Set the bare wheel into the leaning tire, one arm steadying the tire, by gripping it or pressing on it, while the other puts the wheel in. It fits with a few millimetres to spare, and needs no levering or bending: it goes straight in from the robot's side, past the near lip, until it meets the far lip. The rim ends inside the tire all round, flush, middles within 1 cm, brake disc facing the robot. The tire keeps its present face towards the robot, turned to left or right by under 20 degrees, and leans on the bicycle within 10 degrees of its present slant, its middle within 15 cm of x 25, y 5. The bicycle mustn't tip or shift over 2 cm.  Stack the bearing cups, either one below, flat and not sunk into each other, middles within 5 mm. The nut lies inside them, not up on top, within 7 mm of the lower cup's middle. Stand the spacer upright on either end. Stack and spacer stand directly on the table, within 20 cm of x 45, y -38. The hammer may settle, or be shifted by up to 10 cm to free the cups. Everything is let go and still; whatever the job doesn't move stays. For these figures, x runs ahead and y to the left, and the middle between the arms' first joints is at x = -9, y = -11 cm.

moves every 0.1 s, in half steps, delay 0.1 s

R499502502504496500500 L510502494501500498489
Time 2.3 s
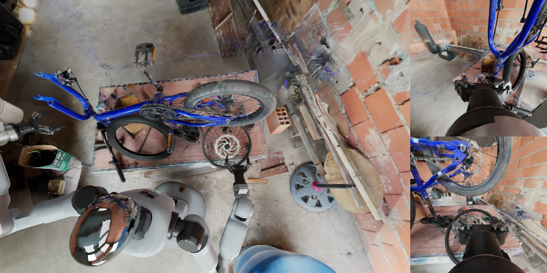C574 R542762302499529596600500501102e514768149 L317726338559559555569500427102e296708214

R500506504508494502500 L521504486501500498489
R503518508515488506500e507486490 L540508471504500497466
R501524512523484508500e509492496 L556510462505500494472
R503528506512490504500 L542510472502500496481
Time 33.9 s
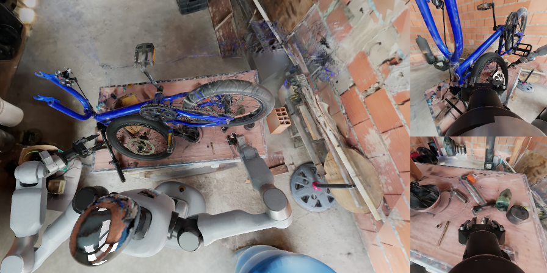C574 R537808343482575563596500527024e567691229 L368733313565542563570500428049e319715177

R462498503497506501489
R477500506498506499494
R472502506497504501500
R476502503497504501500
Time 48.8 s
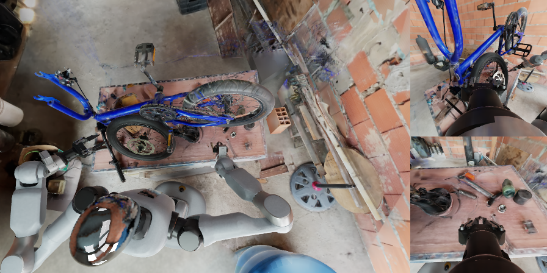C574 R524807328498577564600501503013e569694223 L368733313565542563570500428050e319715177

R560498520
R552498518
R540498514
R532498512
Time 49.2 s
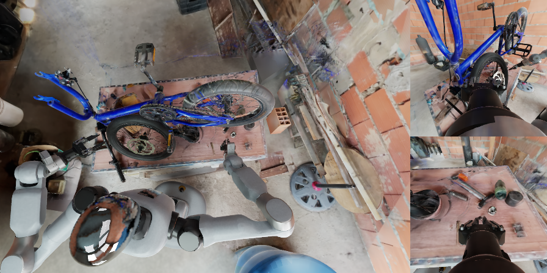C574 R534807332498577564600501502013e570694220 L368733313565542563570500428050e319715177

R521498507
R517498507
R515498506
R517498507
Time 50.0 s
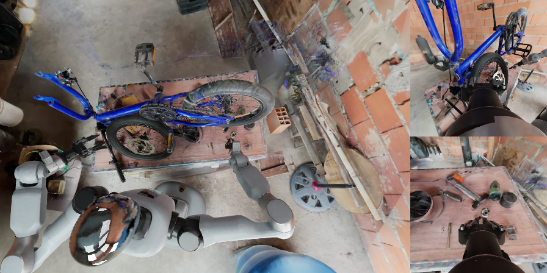C574 R541807334498577564600500502013e570695219 L368733313565542563570500428050e319715177

R504498502
Re503508495
hold
hold
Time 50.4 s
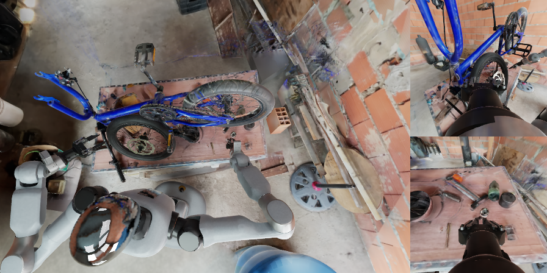C574 R541807334498577564600500502013e570695219 L368733313565542563570500428050e319715177

hold
hold
R503498508
R507500513
R512500524
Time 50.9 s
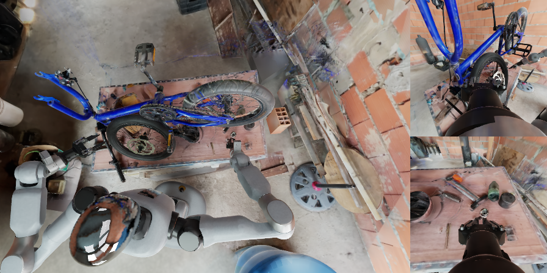C574 R542807335499576564600500502013e570695220 L368733313565542563570500428050e319715177

R517502532
R519502533
R519504528
R510508519
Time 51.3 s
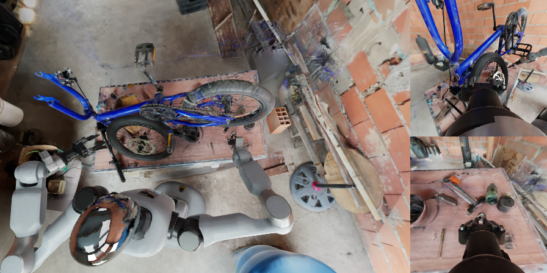C574 R545808341498576564600500502013e569695224 L368733313565542563570500428050e319715177

R504510514
R499510506
R498506504
R496502503
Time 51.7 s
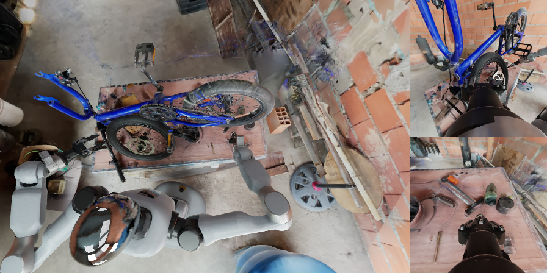C574 R546809342499577564600500502013e569695226 L368733313565542563570500428050e319715177

R496500503
R497500501500500500514
R497500501500500500506
hold
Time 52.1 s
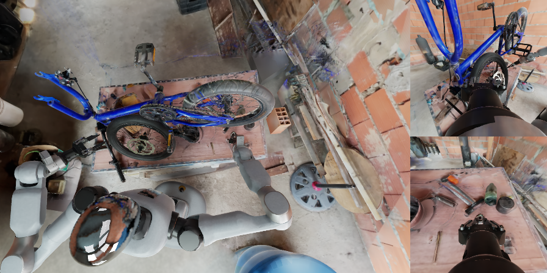C574 R546809343499577564600500502021e569695226 L368733313565542563570500428050e319715177

hold
hold
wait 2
R500494496
R500488491
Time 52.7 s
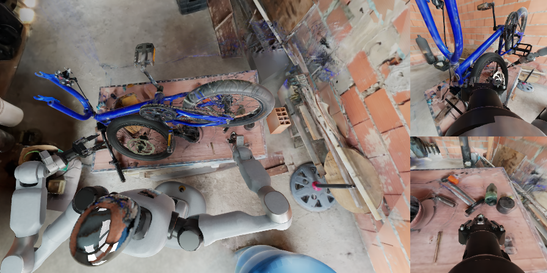C574 R545809342499577564600500502019e569695225 L368733313565542563570500428050e319715177

R515478476504496502508
R528472460506494501508
R544478446509492500524
R545482445512486502520
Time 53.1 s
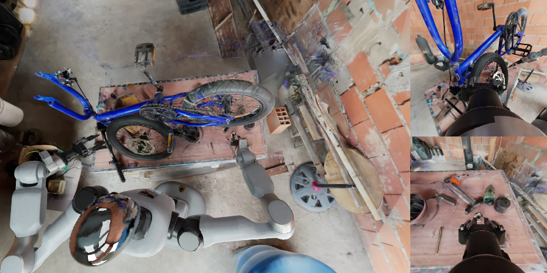C574 R549804336495574567600500508031e571696214 L368733313565542563570500428050e319715177

R546490452511490501513
R551492455509494500513
R548490455508494502510
R548496460506498501507
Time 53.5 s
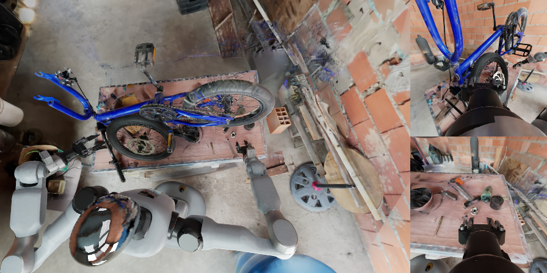C574 R559802325488569572599500516053e571701197 L368733313565542563570500428050e319715177

R543500466
R534502470
R532504474
R526502480
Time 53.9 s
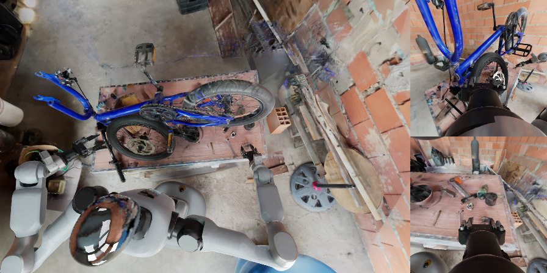C574 R564802320488568572599499517054e570705188 L368733313565542563570500428050e319715177

R523502483
R515502488
R513504489
R513504489
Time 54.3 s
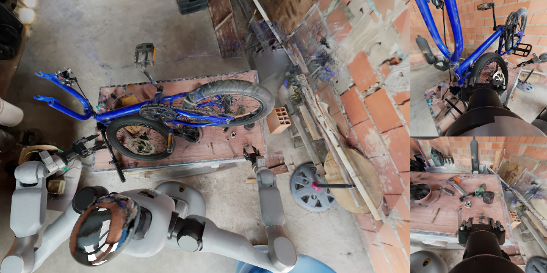C574 R567802318488568573599499516054e569708185 L368733313565542563570500428050e319715177

R515504488
R514504487
R513502489
R508502493
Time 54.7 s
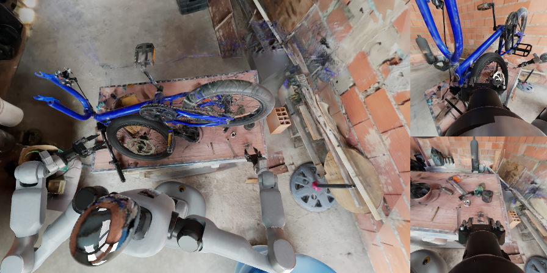C574 R569803316488568572599500516054e569709183 L368733313565542563570500428050e319715177

R506500497
hold
hold
hold
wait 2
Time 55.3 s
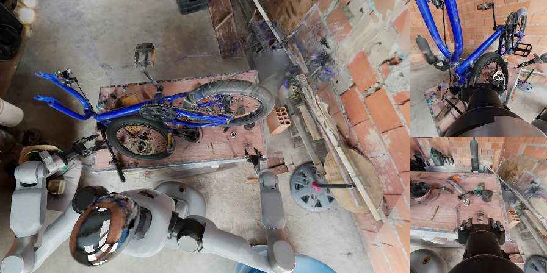C574 R570803316489568572599500516054e569709183 L368733313565542563570500428050e319715177

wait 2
R499506506
R497512510
R495526518
R494538524
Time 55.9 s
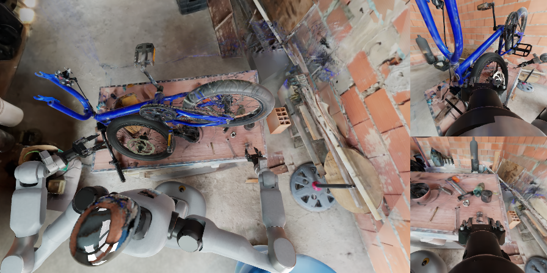C574 R569805319489567573599500516054e570706189 L368733313565542563570500428050e319715177

R495540522
R495538518
R497532514
R497526514
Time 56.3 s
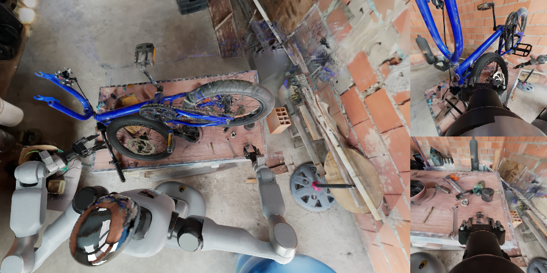C574 R568811323488568573599500516054e571702198 L368733313565542563570500428050e319715177

R497518510
R498512508
R500506504
hold
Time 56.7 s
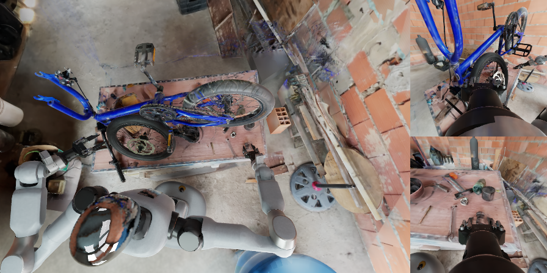C574 R568813324489568572599500516054e572701203 L368733313565542563570500428050e319715177

R499500502500500500492
R497500501500500500492
R499500502500500500484
R497500501499500502484
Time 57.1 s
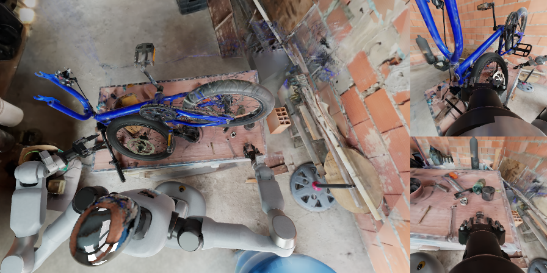C574 R568814324489568572599499516044e572701203 L368733313565542563570500428050e319715177

R498500499499500502484
R500500500500500500484
R500500500500500500484
R501500498500500500492
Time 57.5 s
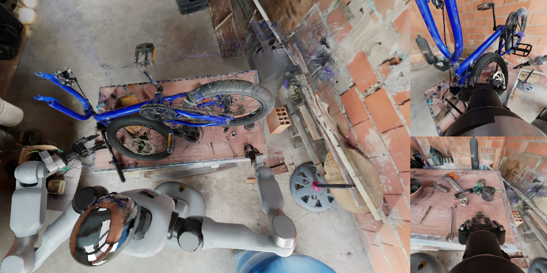C574 R568813324488568572599500516033e572701203 L368733313565542563570500428050e319715177

R501500498500500500492
R500496500500500500492
R500490500
R500478500
